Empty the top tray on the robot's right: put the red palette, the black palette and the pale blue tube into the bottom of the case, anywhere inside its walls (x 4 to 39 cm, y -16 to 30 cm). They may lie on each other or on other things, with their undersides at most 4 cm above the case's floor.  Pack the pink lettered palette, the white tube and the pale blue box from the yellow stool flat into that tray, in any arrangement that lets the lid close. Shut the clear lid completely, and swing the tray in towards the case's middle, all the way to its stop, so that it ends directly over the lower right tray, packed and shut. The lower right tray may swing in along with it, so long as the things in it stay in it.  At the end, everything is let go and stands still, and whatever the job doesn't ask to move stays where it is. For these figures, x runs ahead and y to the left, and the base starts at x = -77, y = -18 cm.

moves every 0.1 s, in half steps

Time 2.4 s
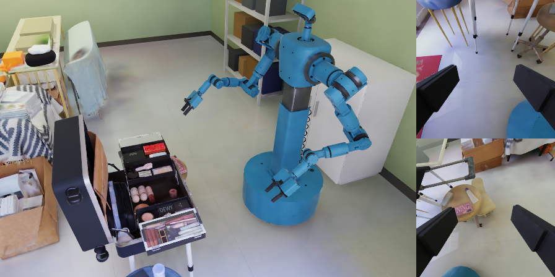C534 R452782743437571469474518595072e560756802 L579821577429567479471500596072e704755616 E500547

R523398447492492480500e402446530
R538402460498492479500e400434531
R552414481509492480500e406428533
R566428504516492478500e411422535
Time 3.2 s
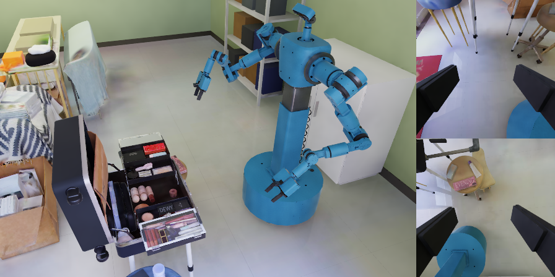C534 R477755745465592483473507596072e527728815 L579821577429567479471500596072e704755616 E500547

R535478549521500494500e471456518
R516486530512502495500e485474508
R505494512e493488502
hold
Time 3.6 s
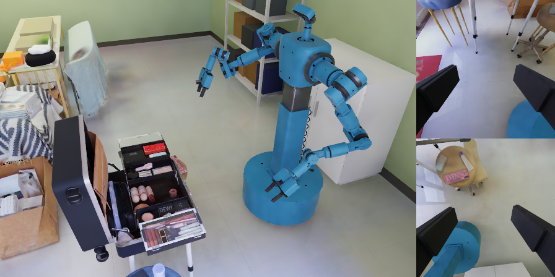C534 R480753751467594490473501596072e524723817 L579821577429567479471500596072e704755615 E500547

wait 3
B503503500
B507507500
B511510500
B513513500
B514514500
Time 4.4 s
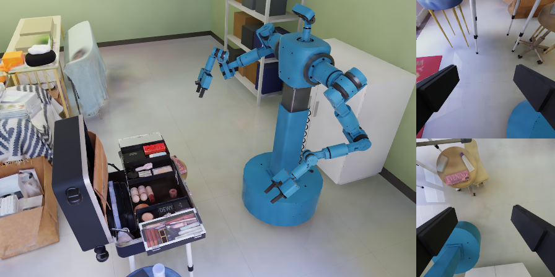C534 R479753748467594490473501596072e522723814 L577821574429567479471500596072e702755613 E500547

B514514500
B514514500
B515513500
B515513500
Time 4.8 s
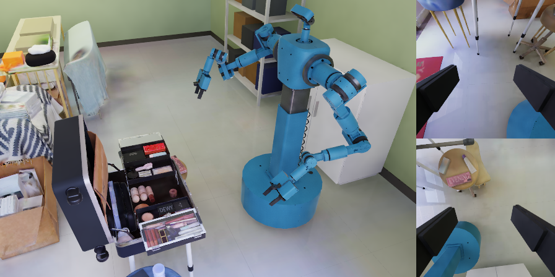C534 R476753743468594490473501596072e520723810 L575821570429567479471500596072e700755609 E500547

B515513500
B514514500
B514514500
B514514500
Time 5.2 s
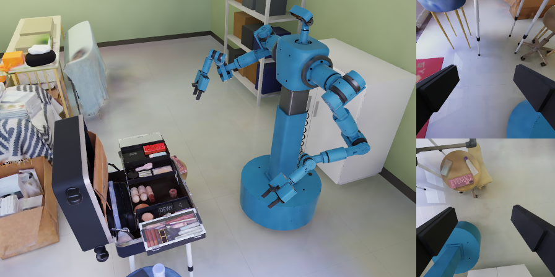C534 R474753739468594490473501596072e517723806 L572821566429567479471500596072e697755604 E500547

B514514500
B514514500
B515514500
B515514500
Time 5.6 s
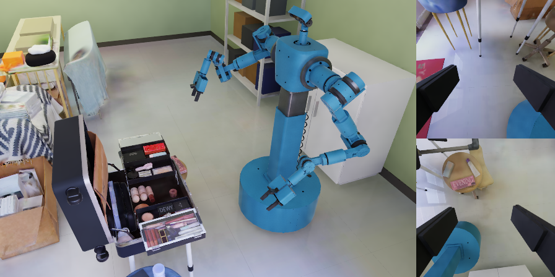C534 R472753735468594490473501596072e515723801 L570821561429567479471500596072e695755600 E500547

B515514500
B514513500
B514513500
B514513500
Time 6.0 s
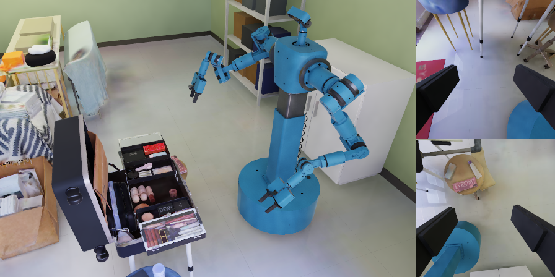C534 R469753730468594490473501596072e512723797 L567821557429567479471500596072e692755595 E500547

B514514500
B515514500
B515514500
B515514500
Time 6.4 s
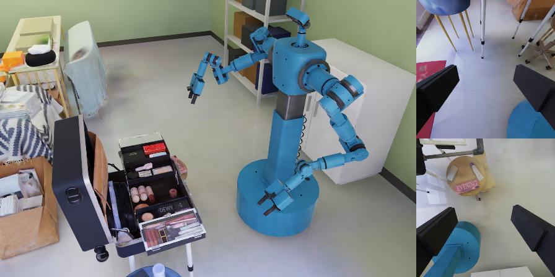C534 R467753726468594490473501596072e510723792 L565821552429567479471500596072e690755591 E500547

B514514500
B514514500
B514514500
B514514500
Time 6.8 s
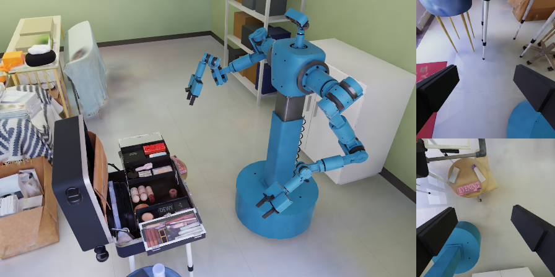C534 R464753721468594490473501596072e508723788 L563821548429567479471500596072e688755587 E500547

B515514500
B515513500
B515513500
B514513500
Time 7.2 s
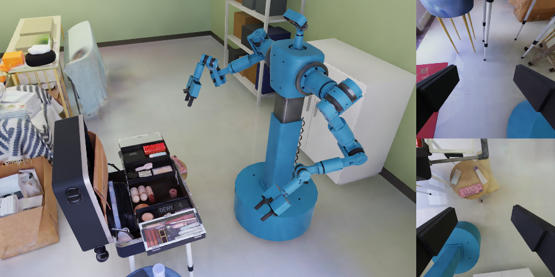C534 R462753717468594490473501596072e505723784 L560821544429567479471500596072e685755582 E500547

B514514500
B514514500
B514514500
B515514500
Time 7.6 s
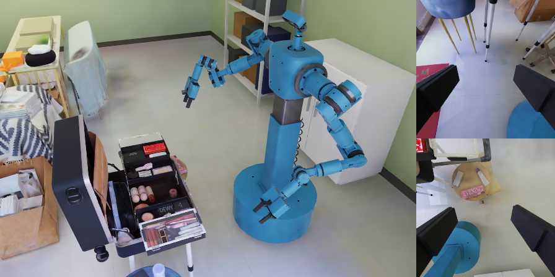C534 R459753713468594490473501596072e503723779 L558821539429567479471500596072e683755578 E500547

B515514500
B515514500
B514514500
B514514500
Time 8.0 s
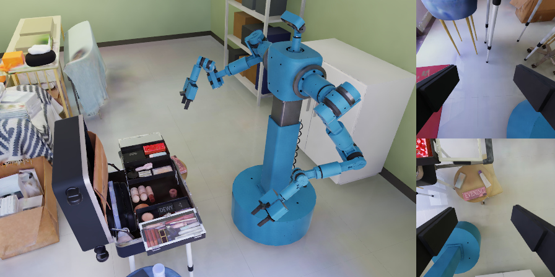C534 R457753708468594490473501596072e500723775 L555821535429567479471500596072e680755573 E500547

B514513500
B514513500
B515513500
B515514500
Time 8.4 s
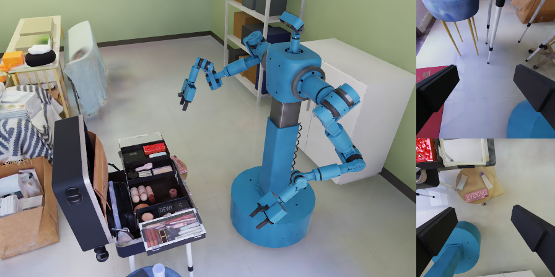C534 R454753704468594490473501596072e498723771 L553821530429567479471500596072e678755569 E500547

B515514500
B514514500
B514514500
B514514500
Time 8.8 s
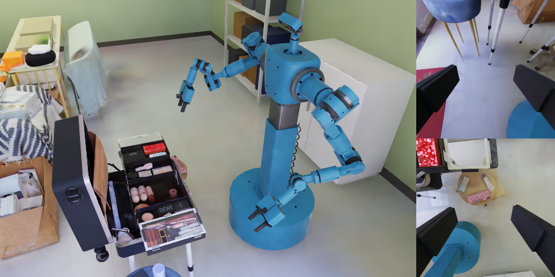C534 R452753699468594490473501596072e495723766 L550821526429567479471500596072e675755565 E500547

B514514500
B515514500
B515514500
B515514500
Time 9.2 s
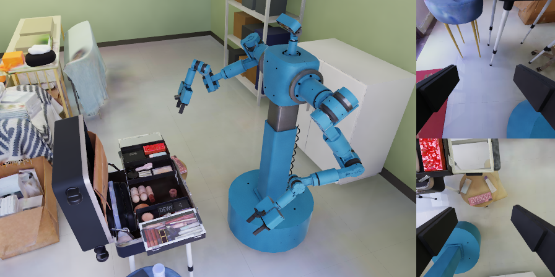C534 R449753695468594490473501596072e493723762 L548821521429567479471500596072e673755560 E500547

B514513500
B514513500
B514513500
B514514500
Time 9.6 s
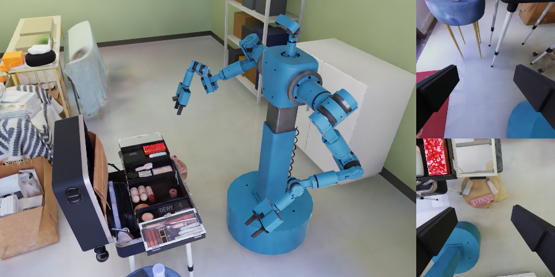C534 R447753691468594490473501596072e490723757 L545821517429567479471500596072e670755556 E500547

B514514500
B515514500
B515514500
B515514500
